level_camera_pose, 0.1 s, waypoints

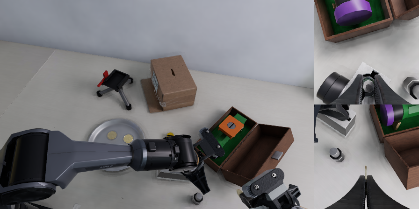R 213 537 125, -27 83 49, 87 -1 49, 1. L 104 599 226, 26 94 23, 46 9 -88, 13. Camera 688, 0 80 60, 100 0 0
R553634281473583549587499549001 L526650307526594523546509412013

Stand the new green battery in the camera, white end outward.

R553634281473583549587499549000 L526649307526593525547511412031
